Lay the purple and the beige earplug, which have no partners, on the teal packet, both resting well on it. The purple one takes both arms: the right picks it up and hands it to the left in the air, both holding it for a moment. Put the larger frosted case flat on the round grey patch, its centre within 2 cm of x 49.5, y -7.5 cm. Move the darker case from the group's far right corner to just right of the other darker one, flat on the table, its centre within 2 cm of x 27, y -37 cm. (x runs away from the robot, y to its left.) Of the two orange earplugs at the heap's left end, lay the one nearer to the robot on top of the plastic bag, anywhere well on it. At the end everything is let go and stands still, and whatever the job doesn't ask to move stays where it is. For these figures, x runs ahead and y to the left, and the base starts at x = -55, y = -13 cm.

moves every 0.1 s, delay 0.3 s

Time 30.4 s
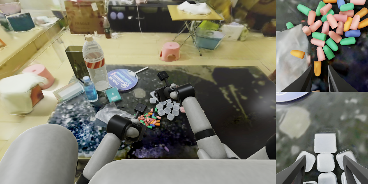C546 R531640383465571561588501548056e564603272 L502648332522586545589501455022e455607241

L498506501
L498504501
L497505501
L497505501
L497505501
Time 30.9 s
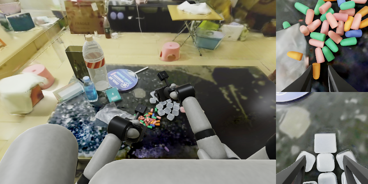C546 R531640383465571561588501548056e564603272 L503650332523586545589500455022e455607241

L497505501
L497505501
L497505501
L497505501
L497505501
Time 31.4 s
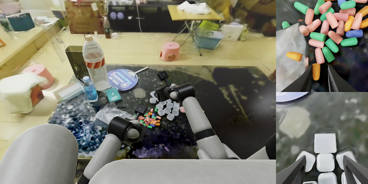C546 R531640383465571561588501548056e564603272 L503650332523586546589500455022e455607241

L497505501
L497505501
L497505501e504502498
L497505501e504502498
L500500500500500500500
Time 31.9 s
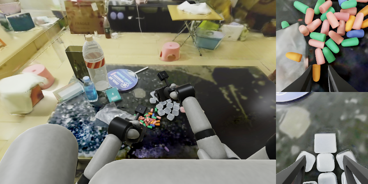C546 R531640383465571561588501548056e564603272 L503651332523586546589500455022e455607241

L500500500
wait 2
L499502500
L499502500
R498503504 L498502500
R496505508 L498501500
R493508516 L498501500
R491509522 L498502500
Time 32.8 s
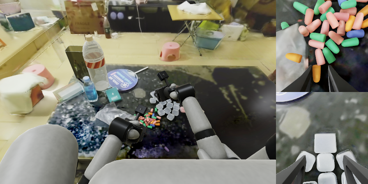C546 R531640384466571561588501548056e563602273 L503651333523586546589501454023e456607241

R489509523501500500500 L498501500
R492509522 L498501500
R496510514 L498501499
R500512507
R502511503 L499500500
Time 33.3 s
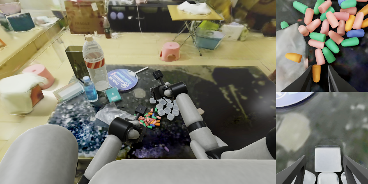C546 R525645393465571561587500549056e559599279 L503651333523586546589500454023e456607241

R504511501 L499500500
R503509500
R504509499 L498500500
R504509498
R504508498
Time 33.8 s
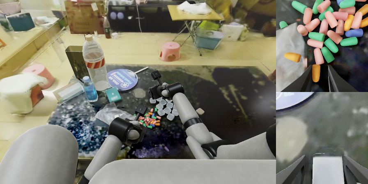C546 R525648395465570562587499550056e557597282 L503651332524586545589500454023e456607241

R504508497499501500482 L499500501500500500485
R504507497499500500482 L499500500500500500485
R504508497499500500491 L500500501501500500493
R503508496498501500495
R503507497498501500495
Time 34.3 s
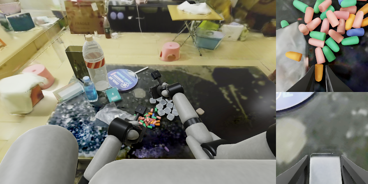C546 R525648396465569563587499550044e557597282 L502651332523586546589500454004e456607240

R502507496498500500495
R501507496499500500505
R502506497
R502506497
R501506497
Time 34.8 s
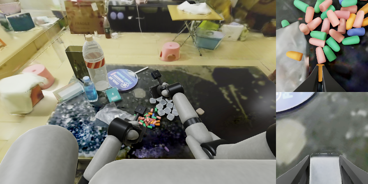C546 R525647396465569563587499549044e557597282 L502651332523586546589500454005e456607240

R502500497 L500496500
R501494497 L500491500
R496480499 L500480501
R489467503 L499472501
R473472508502500500500 L491475508499499500500
R463482513 L482483514
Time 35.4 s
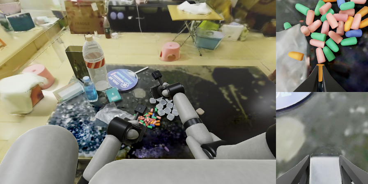C546 R526647394467572561588500547044e555597283 L502647331524586545589500454005e455607242

R456487515503501501500 L476488517499498501500
R469487512 L487493509
R473485513503500501500 L483495511499499500500
R473487514503500500500 L477498514498499500500
R469488513503501500500 L471499517498498502500e481491517
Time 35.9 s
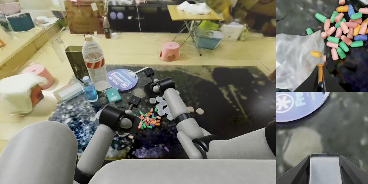C546 R512645395467573560589502546044e549594286 L494639337521587545590501456005e453606246

R478485512504501501500 L483500511e484492514
R488486511504501501500 L483501509
R493488510503501500500 L485500509499499501500
R494491508 L486500509
R493487509503500501500 L491500506
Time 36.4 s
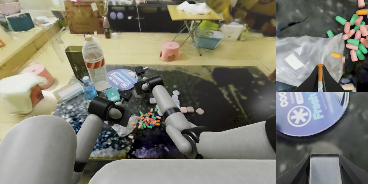C546 R502643398468572561589501546044e542590289 L485638342520588543590500457005e447603251

R495486510504500501500 L492501505499500500500
R496488509503500500500 L493502504
R497490507 L494501504498499500500
R498488508503501500500 L493501504e491494507
R500488508504501500500 L494500505e490493507
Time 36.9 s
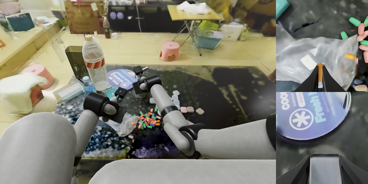C546 R500644398468573561589501546044e541589290 L480638345519588543591501458005e444601253

R499489508503500501500 L491501505
R499489507503500500500 L495500504
R499489507503500500500
R498492505
R498495504
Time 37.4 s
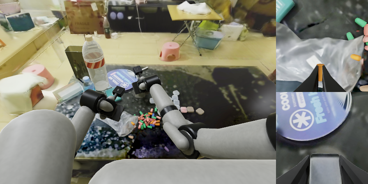C546 R500643399468572562589501545044e541588291 L478638346518589542591501459005e442599255

R499497502
R499498501
hold
R501502499
hold
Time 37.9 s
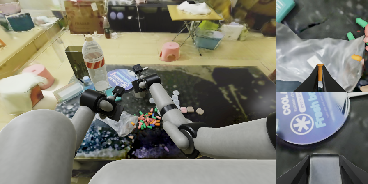C546 R500642400468571563589500545044e540588291 L477638346518589542591501459005e441599256

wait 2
R500504501 L498503501
R500508500 L497506502
R500514500 L495511505
R501520499 L493514506
R500518499 L495514504
R499512500 L497512501
R498508501 L500509500
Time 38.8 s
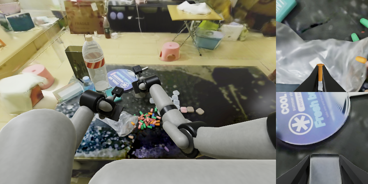C546 R500646400468571563589499545044e540587292 L475642348519589542591500459005e441599256

R499509499 L500507499
R500507498499500501520 L500505499500500501517
R501507497498500501520 L500503499500500501517e496498501
R501507497498500501514 L500503500500500501510e496497501
R500505497 L500502499
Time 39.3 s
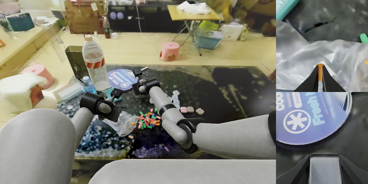C546 R500648402468570564589499545055e540586293 L474645349518589542592500460016e439598256

R499503498
R498503498
R498502499
R500498498 L500495499
R501495497 L499490498
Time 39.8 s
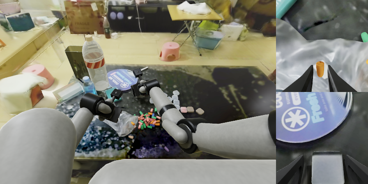C546 R500649401469571563589499545062e540586293 L474645349518589542592501460021e438597256

R501492496 L501480494500503500500
R501491496 L500474492500506500500
R502490493 L504482489499512501500
R502488491 L507494488498517502500
R508485485499499500500 L508501488498520504500e462457513
R514485479499498499500 L508501489499520504500e466454516
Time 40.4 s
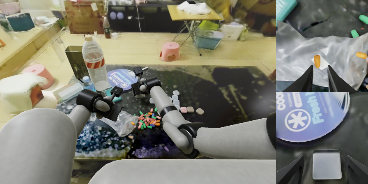C546 R501645400469571563589499545062e542589290 L475637346520589540588502453021e434592257

R522493474498496498469 L501500493500517504500
R525502470496494498469 L499502495500514503500
R527506470496494497482 L501503495499512503500
R526504471497494497500 L502502495499512503500
R525502471497493498500 L503501496500513502500
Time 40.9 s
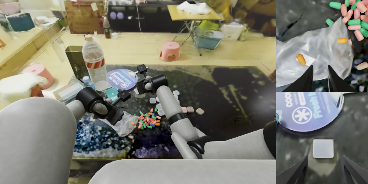C546 R509637390467572561587499549031e550596282 L480638340528591530568503427021e421576262

R526501471497494498500e539505485 L502501496500513502500e494476510
R526502470497494497500 L502502495499512503500e496478511
R526502470497494497500 L502501497500512503500
R526502470496493497500 L503500498501513503500
R516503481497496498500 L501501498500508502500
